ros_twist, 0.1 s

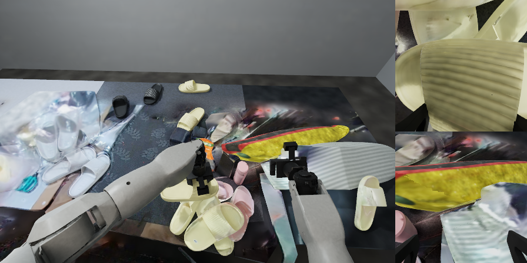R 605 -288 294, 80 -8 -59, 0 -99 13, 89. L 552 56 204, -9 -6 -99, -19 98 -4, 62. Base. Camera 159 59 989, 66 1 -75, 1 -100 -1

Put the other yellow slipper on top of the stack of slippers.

right_twist: {linear: {x: 0.000, y: 0.000, z: 0.000}, angular: {x: 0.00, y: 0.00, z: 0.00}}
right_gripper: {position: 0.089}
left_twist: {linear: {x: 0.009, y: -0.108, z: -0.009}, angular: {x: 0.02, y: 0.01, z: -0.21}}
left_gripper: {position: 0.055}
cmd_vel: {linear: {x: 0.000, y: 0.000}, angular: {z: 0.00}}
